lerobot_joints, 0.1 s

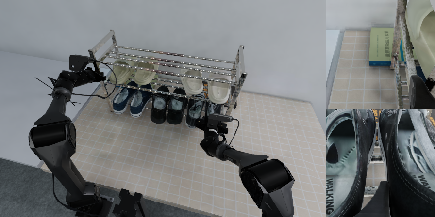R joints 34 113 -61 64 -39 -44, 477 -113 117, 92 -4 -39, -3 -100 4, 76. L joints 29 98 -86 -52 35 60, 485 465 281, 88 1 -48, 1 -100 -1, 20. Camera -96 -20 789, 65 18 -74, 27 -96 0
{"right_j1.pos": 34.4, "right_j2.pos": 113.3, "right_j3.pos": -61.3, "right_j4.pos": 63.7, "right_j5.pos": -38.8, "right_j6.pos": -43.9, "right_grip.pos": 76, "left_j1.pos": 28.8, "left_j2.pos": 97.8, "left_j3.pos": -86.4, "left_j4.pos": -51.8, "left_j5.pos": 34.7, "left_j6.pos": 59.8, "left_grip.pos": 20}

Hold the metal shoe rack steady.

{"right_j1.pos": 34.5, "right_j2.pos": 113.5, "right_j3.pos": -61.4, "right_j4.pos": 63.9, "right_j5.pos": -39.1, "right_j6.pos": -44.4, "right_grip.pos": 91, "left_j1.pos": 28.6, "left_j2.pos": 97.9, "left_j3.pos": -86.7, "left_j4.pos": -52.0, "left_j5.pos": 35.0, "left_j6.pos": 60.0, "left_grip.pos": 45}
